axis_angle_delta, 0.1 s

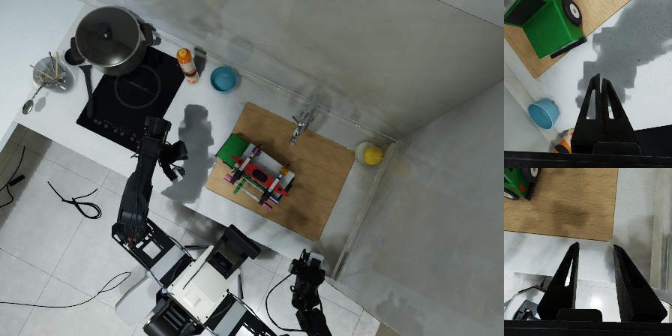R 297 -202 202, 67 25 -70, 34 -94 -1, 30. L 270 336 195, 30 -34 -89, -82 38 -42, 0. Camera 237 8 1458, 12 10 -99, 65 -76 1

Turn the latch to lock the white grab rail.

right position: 0.0 0.0 0.0; rotation: -0.52 -0.57 -0.64 0.1; gripper: 3.1
left position: -1.4 2.8 0.3; rotation: -0.01 0.30 0.95 10.6
